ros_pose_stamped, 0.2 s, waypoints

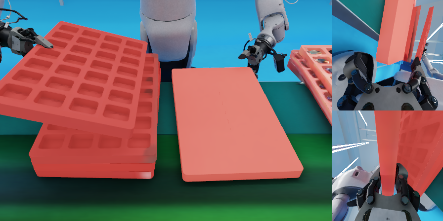R 354 -328 214, 28 94 -21, 9 -24 -97, 31. L 145 307 17, 69 -60 -41, 20 -38 90, 119. Camera 1075 10 602, -76 0 -64, 0 100 0
right_pose: {position: {x: 0.3545, y: -0.3282, z: 0.2140}, orientation: {x: -0.776, y: 0.053, z: -0.136, w: 0.613}}
right_gripper: {position: 0.0315}
left_pose: {position: {x: 0.1450, y: 0.3066, z: 0.0172}, orientation: {x: 0.789, y: 0.285, z: 0.262, w: 0.477}}
left_gripper: {position: 0.1194}

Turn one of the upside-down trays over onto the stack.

right_pose: {position: {x: 0.3536, y: -0.3334, z: 0.1974}, orientation: {x: -0.778, y: 0.066, z: -0.113, w: 0.615}}
right_gripper: {position: 0.0000}
left_pose: {position: {x: 0.1533, y: 0.3036, z: 0.0141}, orientation: {x: 0.788, y: 0.286, z: 0.263, w: 0.478}}
left_gripper: {position: 0.1204}
